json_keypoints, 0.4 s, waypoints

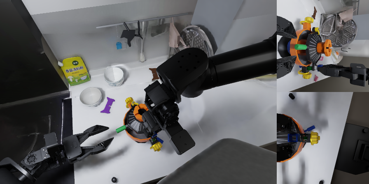R 325 -29 184, 1 0 -100, -25 97 -1, 21. L 372 140 167, 25 -93 -25, -97 -26 0, 43. Camera 143 81 766, 54 -15 -83, -26 -97 0
{"right": {"points": [324.0, -28.6, 304.0, 329.6, -48.8, 184.2, 319.6, -9.3, 183.9]}, "left": {"points": [341.7, 251.9, 197.7, 341.3, 131.7, 167.2, 401.8, 147.8, 167.1]}}

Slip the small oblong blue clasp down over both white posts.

{"right": {"points": [324.1, -28.4, 298.5, 327.1, -38.7, 178.6, 322.2, -19.3, 178.5]}, "left": {"points": [341.8, 251.9, 197.8, 341.6, 131.7, 167.3, 401.9, 147.8, 167.2]}}
